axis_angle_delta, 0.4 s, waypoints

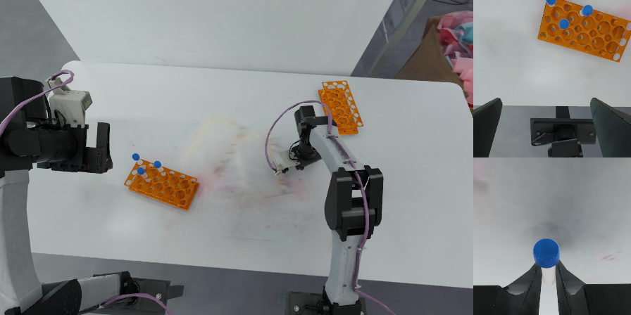R 463 -261 24, 3 -14 -99, 89 46 -4, 13. L 270 326 322, 48 2 -88, 0 -100 -3, 87. Camera 48 -17 854, 43 3 -90, 8 -100 1

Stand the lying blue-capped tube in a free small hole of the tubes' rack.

right position: -1.9 5.4 6.0; rotation: 0.98 0.09 -0.19 11.5; gripper: 0.0
left position: 0.0 0.0 0.0; rotation: -0.09 -1.00 0.01 0.1
